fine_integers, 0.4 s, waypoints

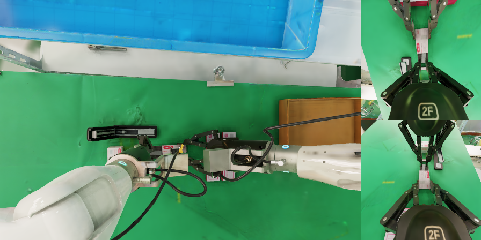R 372 -73 17, -1 76 -65, 100 1 1, 36. L 370 11 18, 0 -18 -98, -100 1 0, 14. Camera 467 -11 679, -1 -9 -100, -2 -100 9
37157,-7292,1689,-16930,-17243,-7875,3608,36958,1131,1758,21184,-21408,1933,1398

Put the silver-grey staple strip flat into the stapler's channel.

37162,-7311,1614,-16881,-17351,-7692,3428,36951,483,1719,21182,-21432,1961,1544
